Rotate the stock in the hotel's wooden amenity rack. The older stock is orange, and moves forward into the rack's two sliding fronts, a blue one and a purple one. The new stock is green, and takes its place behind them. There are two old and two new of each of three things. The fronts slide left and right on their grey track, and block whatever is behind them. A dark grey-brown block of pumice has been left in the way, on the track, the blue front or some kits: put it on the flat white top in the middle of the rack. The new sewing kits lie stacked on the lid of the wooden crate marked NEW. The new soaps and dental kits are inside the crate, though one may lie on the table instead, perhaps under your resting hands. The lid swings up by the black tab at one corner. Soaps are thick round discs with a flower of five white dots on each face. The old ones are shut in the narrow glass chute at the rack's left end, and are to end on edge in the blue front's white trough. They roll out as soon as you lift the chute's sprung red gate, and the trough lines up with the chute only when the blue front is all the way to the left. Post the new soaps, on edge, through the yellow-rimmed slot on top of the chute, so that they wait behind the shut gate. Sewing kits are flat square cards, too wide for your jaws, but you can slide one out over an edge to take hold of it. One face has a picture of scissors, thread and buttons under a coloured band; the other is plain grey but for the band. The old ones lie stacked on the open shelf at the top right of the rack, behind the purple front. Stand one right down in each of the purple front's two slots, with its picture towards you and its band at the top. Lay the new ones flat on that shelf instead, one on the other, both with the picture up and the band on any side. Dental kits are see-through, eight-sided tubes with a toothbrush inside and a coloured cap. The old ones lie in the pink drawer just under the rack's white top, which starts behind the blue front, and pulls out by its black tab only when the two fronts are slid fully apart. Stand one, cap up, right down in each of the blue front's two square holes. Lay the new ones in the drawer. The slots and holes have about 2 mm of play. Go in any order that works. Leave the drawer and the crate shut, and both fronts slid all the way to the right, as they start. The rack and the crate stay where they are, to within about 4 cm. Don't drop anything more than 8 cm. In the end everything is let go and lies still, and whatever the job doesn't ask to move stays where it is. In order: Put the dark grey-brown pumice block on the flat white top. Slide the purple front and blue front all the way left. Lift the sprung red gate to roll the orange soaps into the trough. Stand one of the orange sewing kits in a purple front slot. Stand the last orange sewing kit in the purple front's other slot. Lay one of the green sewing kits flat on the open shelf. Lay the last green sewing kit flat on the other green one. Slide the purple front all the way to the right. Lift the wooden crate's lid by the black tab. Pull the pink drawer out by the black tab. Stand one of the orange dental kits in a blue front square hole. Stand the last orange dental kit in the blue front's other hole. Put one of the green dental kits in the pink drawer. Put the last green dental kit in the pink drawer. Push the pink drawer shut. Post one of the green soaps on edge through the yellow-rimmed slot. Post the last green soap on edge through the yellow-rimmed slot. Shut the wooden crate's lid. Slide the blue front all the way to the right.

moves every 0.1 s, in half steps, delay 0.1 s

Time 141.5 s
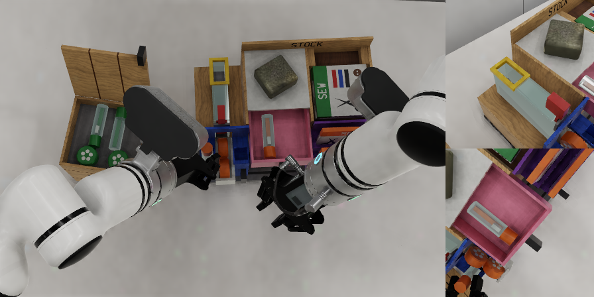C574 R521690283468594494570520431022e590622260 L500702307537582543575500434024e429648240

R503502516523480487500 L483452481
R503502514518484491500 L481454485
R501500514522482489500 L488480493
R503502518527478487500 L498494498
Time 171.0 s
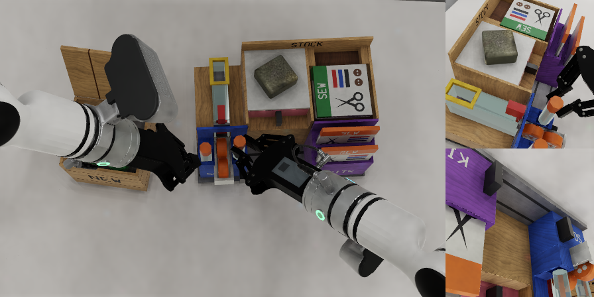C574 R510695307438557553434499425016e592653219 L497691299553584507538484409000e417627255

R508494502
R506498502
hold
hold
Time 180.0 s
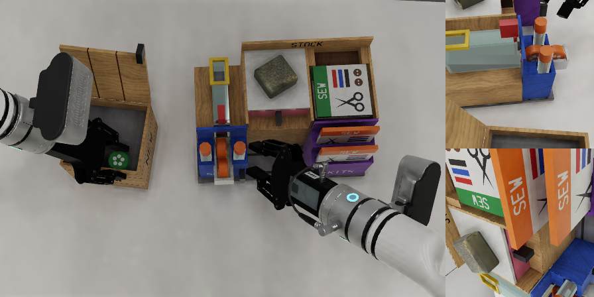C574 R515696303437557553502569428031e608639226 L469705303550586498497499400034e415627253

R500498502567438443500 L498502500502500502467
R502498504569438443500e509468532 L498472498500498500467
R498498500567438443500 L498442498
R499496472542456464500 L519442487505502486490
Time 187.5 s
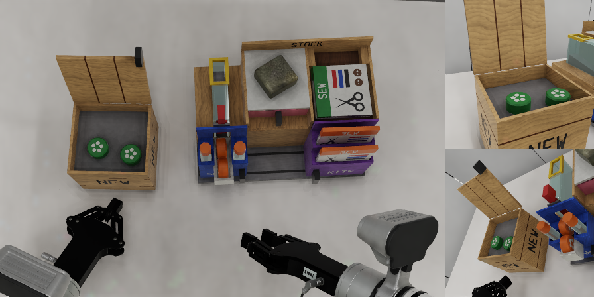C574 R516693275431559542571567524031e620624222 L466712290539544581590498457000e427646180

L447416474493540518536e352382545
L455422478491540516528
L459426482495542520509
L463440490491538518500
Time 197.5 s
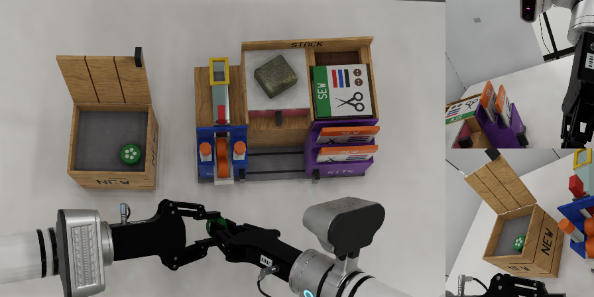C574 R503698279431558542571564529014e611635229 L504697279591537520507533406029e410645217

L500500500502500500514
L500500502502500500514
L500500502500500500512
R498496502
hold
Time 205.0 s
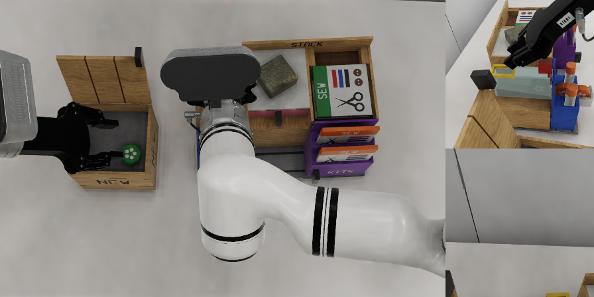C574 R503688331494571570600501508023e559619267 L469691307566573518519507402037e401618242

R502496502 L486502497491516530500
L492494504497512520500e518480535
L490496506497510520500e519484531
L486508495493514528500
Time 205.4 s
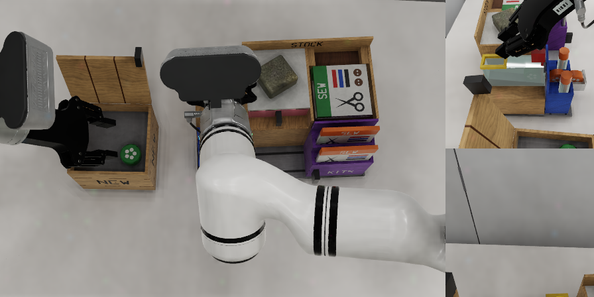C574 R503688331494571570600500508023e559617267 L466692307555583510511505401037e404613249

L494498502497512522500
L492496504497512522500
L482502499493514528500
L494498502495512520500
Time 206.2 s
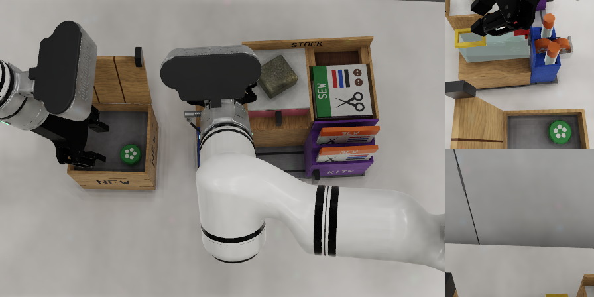C574 R503688331494571570600500508023e560617267 L464692306534594499498500400037e413607260

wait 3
R511490471498494508508 L522514501
R519482445497488518508 L546528500
R532484452499492518506 L554528496
R532494452499494518500 L536528496
R521502439497492522500 L518532497
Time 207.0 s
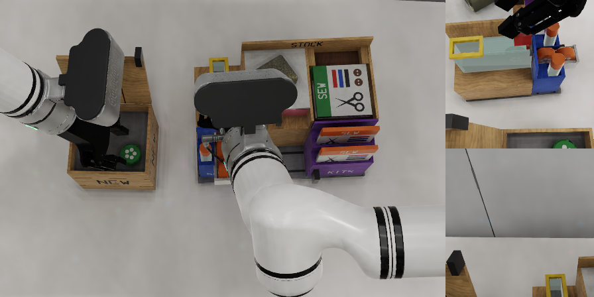C574 R505685321481570568598512515031e573618266 L470697306534594499498500400037e416609262

R519504441497494520500 L510532498
R517502443497494520500e574538457 L506530498
R515502435497492524500e582540444 L504528498
R517506439497494522500 L502526498
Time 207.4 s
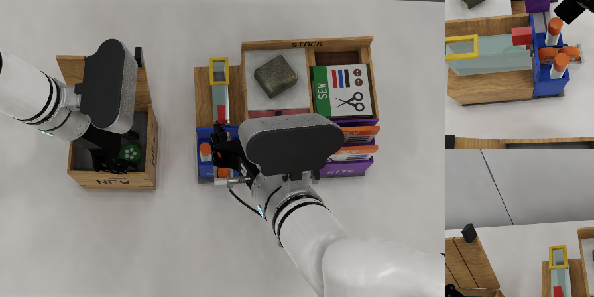C574 R507685308465567565594528521031e588623259 L473703306534594500498500400037e418613262

R519506439497494520500 L502516498498500500463
R515502435497492524500 L500506498498500500463
R515504439497494522500 L500502498500500500472
R517504439497494520500 L502480498500500500472
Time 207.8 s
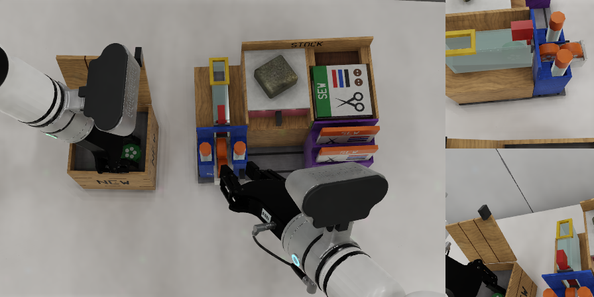C574 R510685294451562561586544525031e603628246 L473705306534594499498500400029e419614262

R515500433495492524500 L502456496500500498472
R517502439495492522500e557506389 L502448500
R513512439497496520500e538518376 L512464493506504490490
R507518436497500522500 L525476483511508481490e462518466
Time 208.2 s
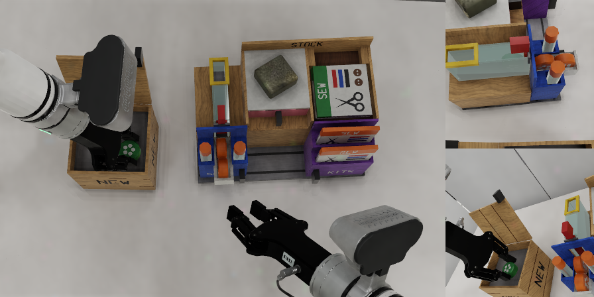C574 R512686280437553557575559529031e615630224 L475697305537593500496502400029e415612260

R503520438497500520500 L523488479509506482490e462526462
R500510466496500510500 L527494475513506477490
R500500492 L539488468517508469490
R498496500 L542492458516508465490
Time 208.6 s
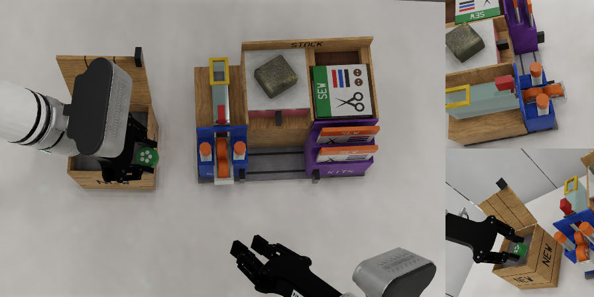C574 R512688272432549555570566528031e617633209 L481694301551586506491512401029e409616253

L546496456514508465490
L552498452514508463490
L554496451514506461490
L552496452512506463490
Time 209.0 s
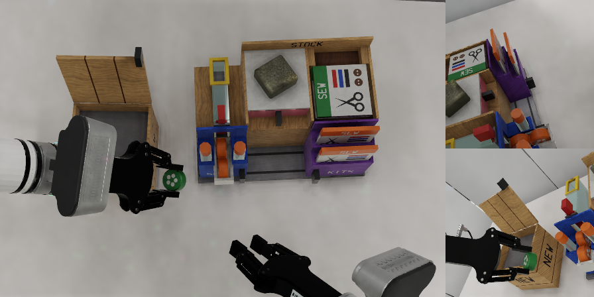C574 R512688272432549555570566528031e617633209 L491693293571570511487528405029e403626240

L550496456511504467490
L537496468507502476490
L529500475503500482490
L523502479503500486490
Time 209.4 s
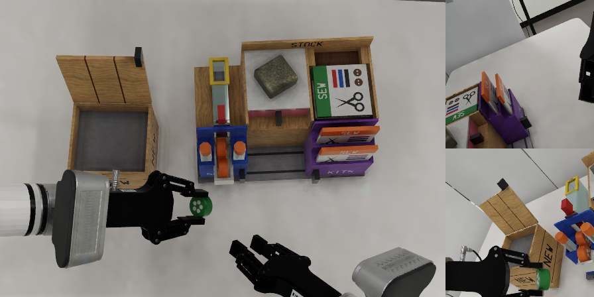C574 R512688272432549555570566528031e617633209 L499692285583554513490538408029e405637228

Re498504490 L521504479501500486490
Re498504490 L515504483501498488490e519528471
R498498502 L513502485502498492490
R498498502 L511502487502500494490
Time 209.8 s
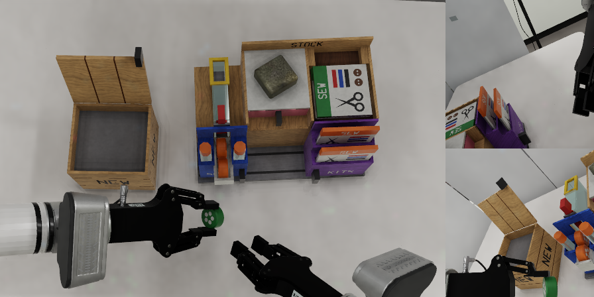C574 R513688272432549555570566528031e617633208 L503693281587546514493542409029e408642222

L510500490502500494490
L508502490500500494490
L508502492500500494490
L510502492500500494490
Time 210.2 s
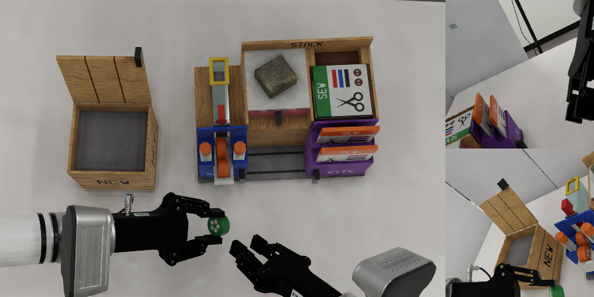C574 R512688272432549555570566528031e617633208 L505693279589543514493543410029e410644220

L506500496
hold
hold
hold
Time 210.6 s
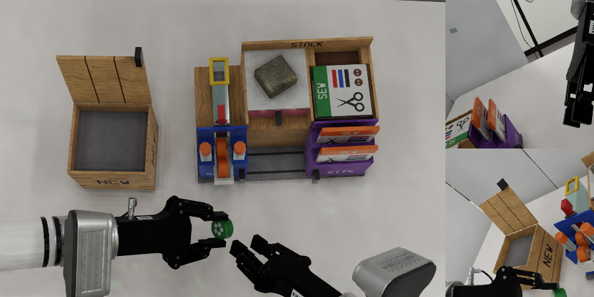C574 R512688272432549555570566528031e616633208 L506693278590542514494544410029e411645219

R488508511
R481516517502502502500
R479514517e478528507
R481510513
R485508513
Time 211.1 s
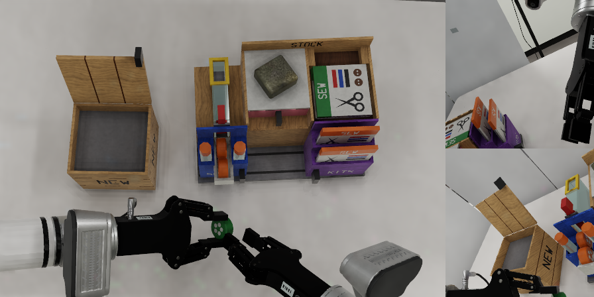C574 R509691275433548556570566528031e614637209 L506693278590541514494543410029e411645219

R488506511
R490506508
R490506508
R490506508
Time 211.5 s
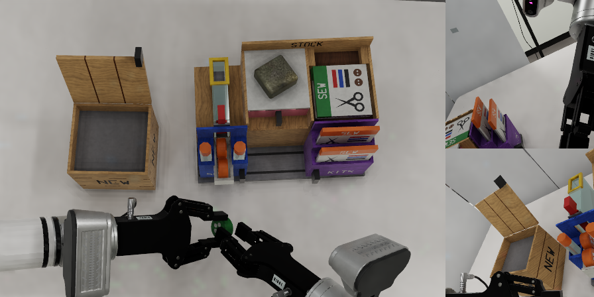C574 R507693277432548556570566528031e612639211 L506693278590541514494543410029e411645219

R488504509
R494502504
R498500502500502500468
R500500500498502500468
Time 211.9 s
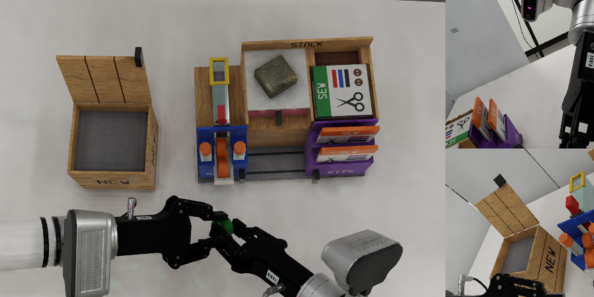C574 R506694278433548556570566528025e610640213 L506693278590541514494543410029e411645219

R498500500500500500480
R500500500500500500487
R500500500500500500487
R500500500500500500486
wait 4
L500500500500500500514
L500500500500500500514
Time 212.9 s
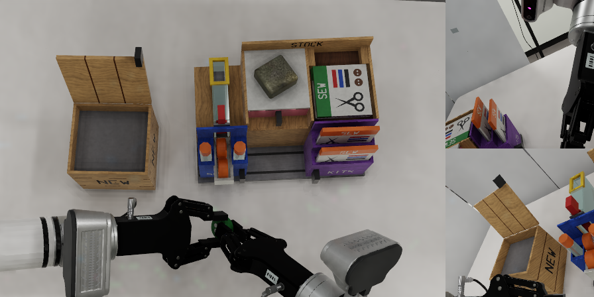C574 R506693279433548557570566528014e610641213 L506693278590541514494543410029e411645219

L500500500500500500512
hold
hold
hold
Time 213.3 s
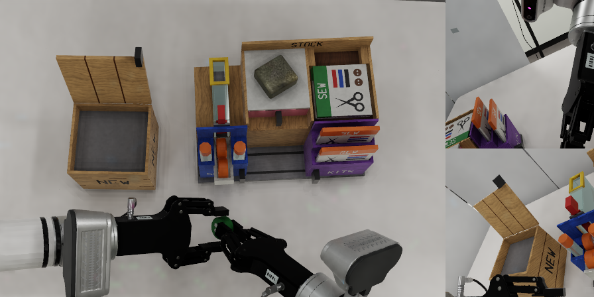C574 R506693279433548557570566528014e610640213 L506693278590541514494543410041e410645219

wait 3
R504498496 L474486491496500502500
R508496494 L449474482494500504500
R508498496 L451478486496500504500
R501486524497502488490 L483490481486500509500
R494470550495504476490 L507492476475500513500
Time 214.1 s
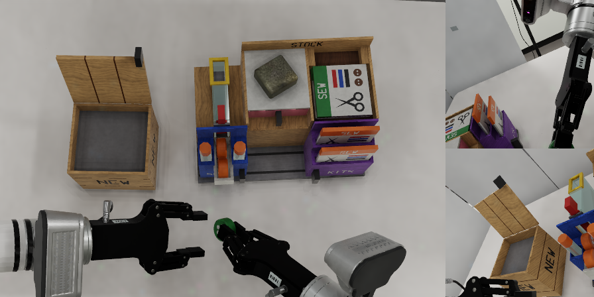C574 R507692280435550557572564525014e610638218 L499689275588545512494536407041e405640218

R490468547497500478490 L509494480483502513500
R492474548497500476490 L496494504488500511500
R495474558497504472490 L489492517484496507500
R489468557501502478490e442464597 L489490521488496505500
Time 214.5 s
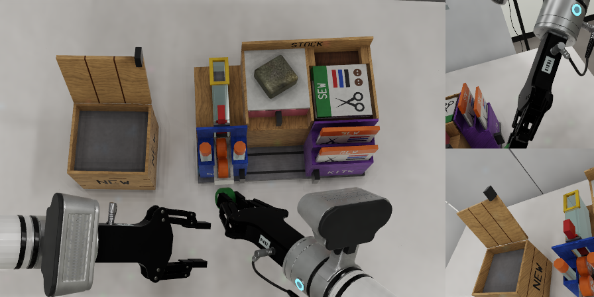C574 R506687291447563557584551522014e603632241 L499688274585552506493522403041e402635223

R486478549501502480490e441468575 L482488537492494500500
R493486556499504476490 L473486555492492496500
R487482561501504476490 L467484566492490494500e513504527
R487484561503504478490 L471484561494490492500e515506525
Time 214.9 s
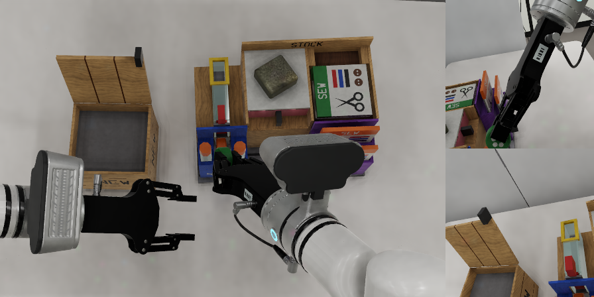C574 R505683303460571558591536519014e591624257 L493686284585552508499516401041e403633229

R489488557503504478490 L475486557494492492500
R491490556503504478490 L475484561494492492500
R490492539501502486490e453488518 L484484545498494494500
R490492543501504484490e449488516 L486494539496492492500
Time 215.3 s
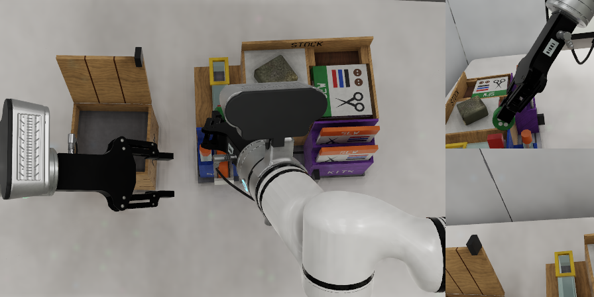C574 R504681314471574561596523517014e580617265 L488684295586549511506513401041e405633234

R493496556501506478490 L478502547494488490500
R487488561503504478490 L478500553496486490500
R488504551507506484490 L493522522497488488500
R492516542509506488490 L504544500497488488500
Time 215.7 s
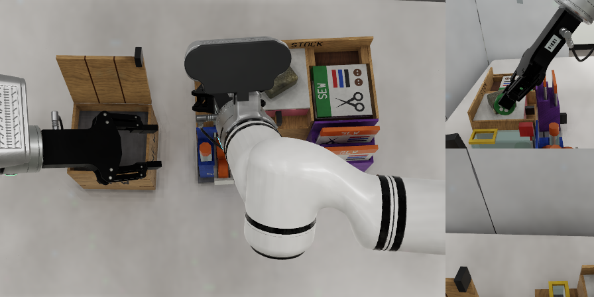C574 R504680326485576564599509513014e569614268 L483685304588544518515510402041e408635237

R491522532508504490490 L505552488495486488500
R491516528506504494490 L506538492498488490500e525538475
R493512516504502496490 L504526496498492492500
R496516508502502496490 L506514494
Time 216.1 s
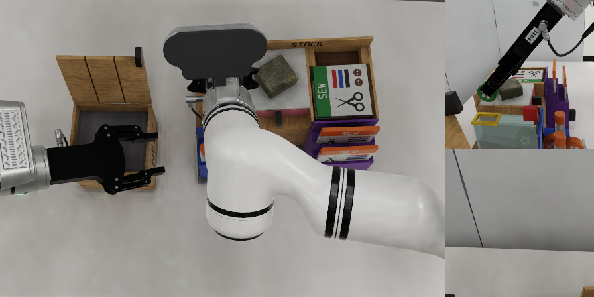C574 R503683333493573568600502509014e561615268 L483693303589539525524507403041e411641233

R498520506502502498490 L504504498
R498520502
R498516500502500500490
R500514502
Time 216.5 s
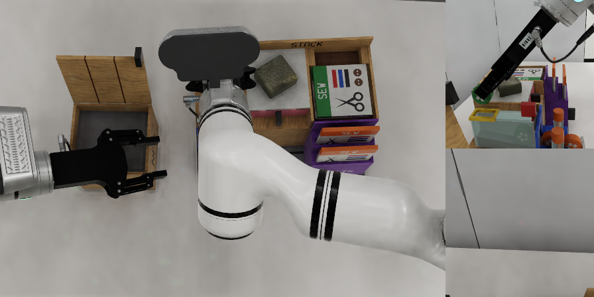C574 R503687335494572570600500508014e558617267 L484694302589538525524506403041e413642233

R498516502
R500516502502502500490
R500514500
R500510498
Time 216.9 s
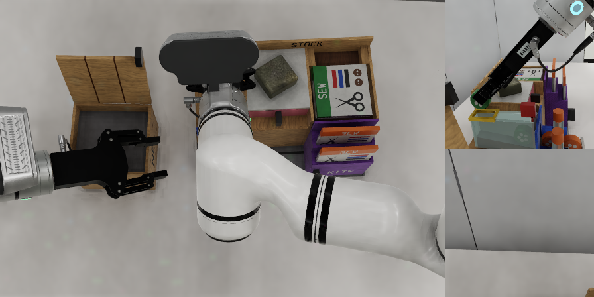C574 R503689335495571571600500507014e557618267 L484694302589538525524506403041e413642233

R500504500
hold
hold
hold
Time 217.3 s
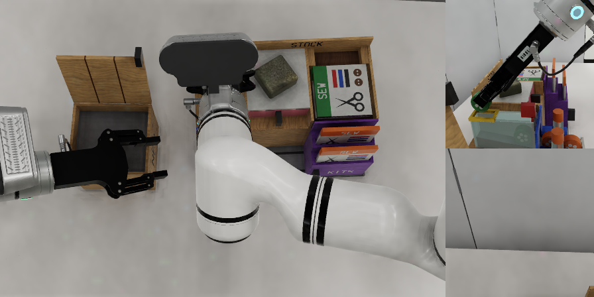C574 R503689335495571571600500507014e557618266 L484694302589538525524506403041e413642233

R500502498
R500504496
R500506496
R500510498
R500512500
R500514500
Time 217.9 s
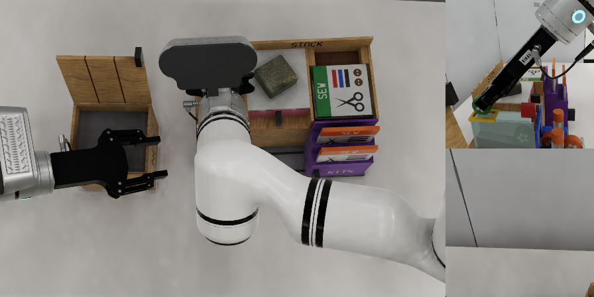C574 R503691335495571571600500507014e557619266 L484694302589538525524506403041e413642233

R500510498
R502510498
R502512500
R500508500e498492502
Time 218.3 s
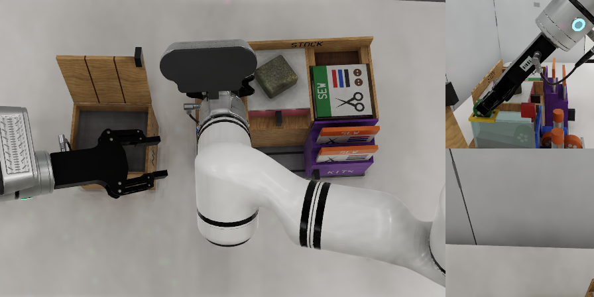C574 R503693335495571571600500507014e557620266 L484694302589538525524506403041e413642233

Re498490504
hold
hold
hold
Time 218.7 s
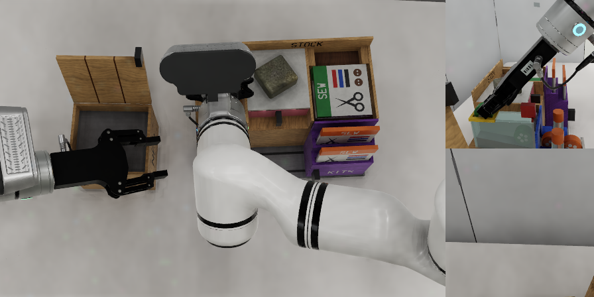C574 R502694335495571570600500507014e556619266 L484694302589538525524506403041e412642233

R502498502500500500514 L487476515494496502460
R502500500500500500510 L473454529490492504460
R500500500500500500508 L466448538492492506472
L466450540492492508491
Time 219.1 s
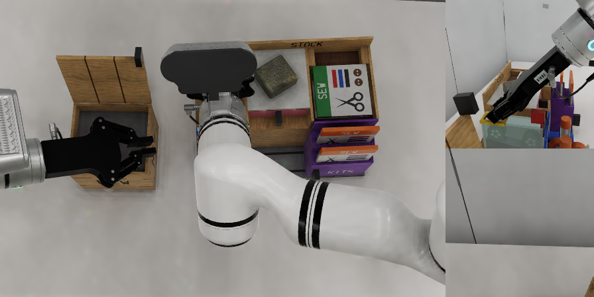C574 R503693335495571570600500507023e556619266 L481688306588540526528501404004e410639234

L468448544492492508500
L468452542494494508500
R501476482 L469448556499496514500
R502450464 L467442570501496520500
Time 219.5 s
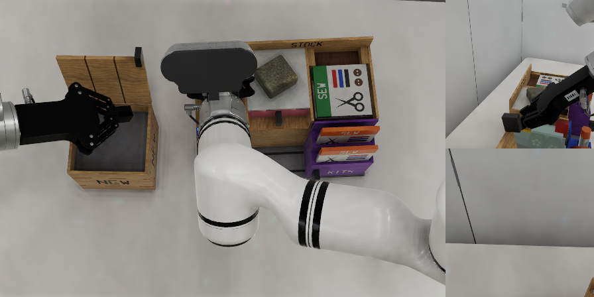C574 R503692333495571570600500507023e557619266 L474677316584547528533497406000e406630240

R503460480 L477454567507498522500
R506484500 L486476553509500518500e514474537
R504498502 L494490538507502514500e517488529
L499496524504502510500
